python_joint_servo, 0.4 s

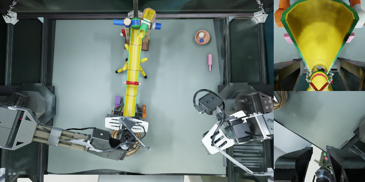R joints 11 -27 20 12 88 71, -100 -238 267, -24 9 -97, 50 -84 -20, 25. L joints -17 22 -3 34 81 70, 0 22 136, 57 -6 -82, 10 100 -1, 47. Camera 3 -2 854, 7 0 -100, 0 -100 0
right.servo_j([0.187, -0.473, 0.348, 0.217, 1.538, 1.237])
right.gripper.move(0.025)
left.servo_j([-0.289, 0.376, -0.059, 0.592, 1.406, 1.219])
left.gripper.move(0.047)

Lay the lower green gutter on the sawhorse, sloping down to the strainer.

right.gripper.move(0.026)
left.servo_j([-0.295, 0.393, -0.047, 0.589, 1.393, 1.202])
left.gripper.move(0.003)
